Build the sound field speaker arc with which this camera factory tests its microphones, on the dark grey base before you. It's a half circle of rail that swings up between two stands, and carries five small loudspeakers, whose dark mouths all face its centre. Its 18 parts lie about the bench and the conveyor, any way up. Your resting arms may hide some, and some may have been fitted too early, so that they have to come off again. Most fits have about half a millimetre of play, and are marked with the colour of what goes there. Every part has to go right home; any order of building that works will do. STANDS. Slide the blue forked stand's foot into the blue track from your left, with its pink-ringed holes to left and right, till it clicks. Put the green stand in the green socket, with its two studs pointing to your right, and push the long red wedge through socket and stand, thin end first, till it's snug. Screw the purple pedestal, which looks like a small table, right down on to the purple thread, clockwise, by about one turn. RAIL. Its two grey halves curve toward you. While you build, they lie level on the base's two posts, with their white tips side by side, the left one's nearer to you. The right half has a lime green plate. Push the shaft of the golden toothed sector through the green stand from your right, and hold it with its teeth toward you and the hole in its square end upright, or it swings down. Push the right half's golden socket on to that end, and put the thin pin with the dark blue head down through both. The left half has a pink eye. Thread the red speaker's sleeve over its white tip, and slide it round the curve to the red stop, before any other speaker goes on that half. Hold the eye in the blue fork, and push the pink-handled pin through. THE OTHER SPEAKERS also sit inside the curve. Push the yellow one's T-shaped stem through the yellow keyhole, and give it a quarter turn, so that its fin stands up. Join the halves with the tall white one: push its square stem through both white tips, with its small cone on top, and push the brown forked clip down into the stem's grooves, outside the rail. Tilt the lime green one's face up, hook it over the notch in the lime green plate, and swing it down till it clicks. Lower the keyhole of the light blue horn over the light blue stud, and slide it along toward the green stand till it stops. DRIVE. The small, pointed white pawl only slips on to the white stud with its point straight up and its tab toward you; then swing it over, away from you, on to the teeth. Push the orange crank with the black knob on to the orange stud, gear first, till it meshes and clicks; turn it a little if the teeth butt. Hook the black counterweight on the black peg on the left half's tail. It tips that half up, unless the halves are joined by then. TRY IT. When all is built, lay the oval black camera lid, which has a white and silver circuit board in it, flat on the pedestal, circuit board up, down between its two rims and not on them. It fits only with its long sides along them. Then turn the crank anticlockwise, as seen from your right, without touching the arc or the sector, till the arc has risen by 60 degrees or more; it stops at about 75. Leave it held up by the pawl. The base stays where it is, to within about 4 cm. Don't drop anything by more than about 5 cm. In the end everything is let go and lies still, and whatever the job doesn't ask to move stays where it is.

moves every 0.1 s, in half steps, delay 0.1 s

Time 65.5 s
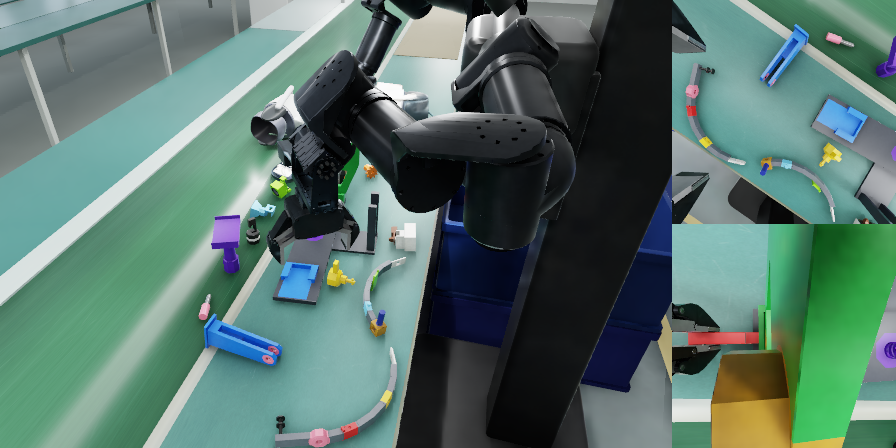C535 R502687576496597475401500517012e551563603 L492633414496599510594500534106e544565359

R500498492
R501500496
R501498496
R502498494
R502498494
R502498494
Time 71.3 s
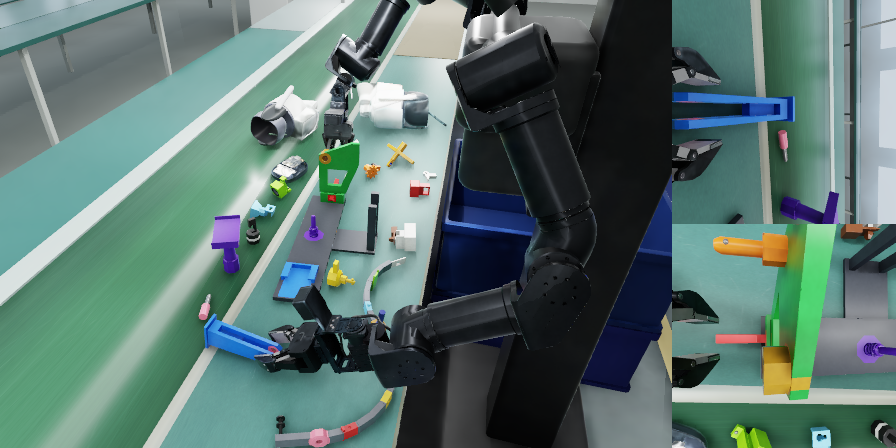C535 R502674579496597474401500516031e557554607 L465690417414540531533500594056e583620396

hold
hold
hold
L500500500498500499464
L500500500498500499464
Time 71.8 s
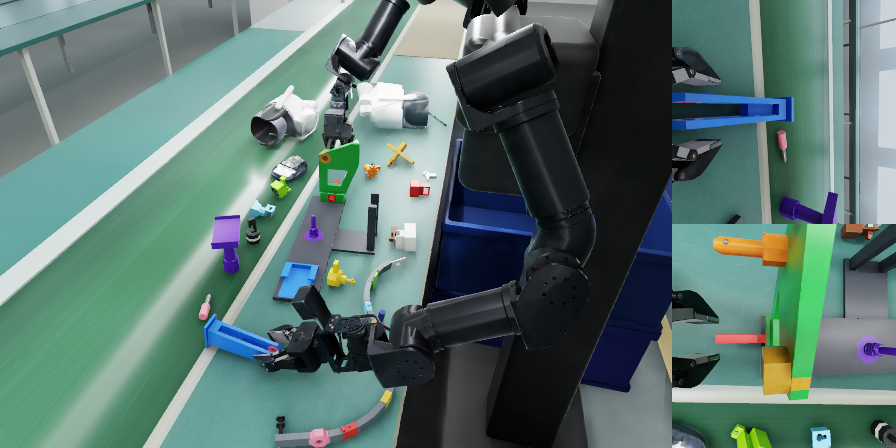C535 R502674579496597474401500516031e557554607 L465690417414540530533500594051e583620396

L499498502500500500474
L502500501500500500489
L502500501500500500489
L502500501500500500489
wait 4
L500472500
L500442500
L496418499484514504490
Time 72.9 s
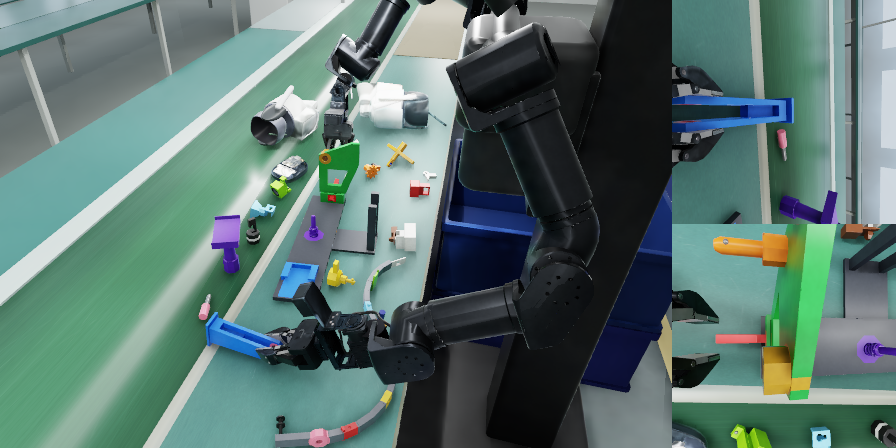C535 R502674579496597474401500516031e557554607 L465687418414541530533500594032e584618394

L496412499469526506490
L497404497458534509490
L498400499455538512490
L500402500453538520490
L500406500454534525490
